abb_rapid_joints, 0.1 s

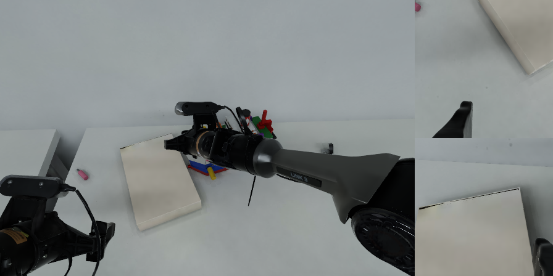R joints 44 130 -97 -45 14 71, 472 96 117, 67 40 -62, 30 -91 -27, 11. L joints -4 52 -30 -7 35 7, 225 259 174, 60 -9 -79, -14 -99 1, 97. Camera 37 36 585, 68 1 -73, -1 -100 -3
T_ROB_R: MoveAbsJ [44.2,129.7,-96.5,-45.3,13.9,71.2], vmax, fine, tool0;
T_ROB_R: g_MoveTo 11.2;
T_ROB_L: MoveAbsJ [-3.9,51.8,-29.7,-6.8,34.9,7.3], vmax, fine, tool0;
T_ROB_L: g_MoveTo 97.0;

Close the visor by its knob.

T_ROB_R: g_MoveTo 26.8;
T_ROB_L: g_MoveTo 98.0;
